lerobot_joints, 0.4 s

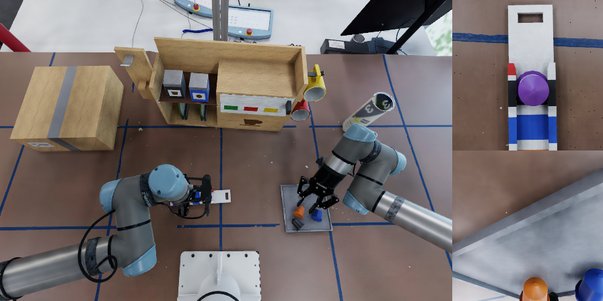R joints 38 -79 83 -43 163 105, 260 -303 49, -63 42 -65, -55 -84 0, 43. L joints -19 -120 -99 -96 -103 10, 301 119 17, -1 0 -100, -100 -4 1, 47. Camera 196 -10 811, 34 -2 -94, -2 -100 2
{"right_j1.pos": 37.5, "right_j2.pos": -79.1, "right_j3.pos": 83.2, "right_j4.pos": -43.5, "right_j5.pos": 162.9, "right_j6.pos": 105.2, "right_grip.pos": 49, "left_j1.pos": -18.6, "left_j2.pos": -119.8, "left_j3.pos": -98.9, "left_j4.pos": -95.9, "left_j5.pos": -102.9, "left_j6.pos": 9.9, "left_grip.pos": 54}

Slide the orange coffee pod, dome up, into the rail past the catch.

{"right_j1.pos": 36.0, "right_j2.pos": -77.4, "right_j3.pos": 78.6, "right_j4.pos": -37.7, "right_j5.pos": 161.8, "right_j6.pos": 108.2, "right_grip.pos": 4, "left_j1.pos": -18.6, "left_j2.pos": -119.8, "left_j3.pos": -98.9, "left_j4.pos": -95.9, "left_j5.pos": -102.9, "left_j6.pos": 9.8, "left_grip.pos": 8}
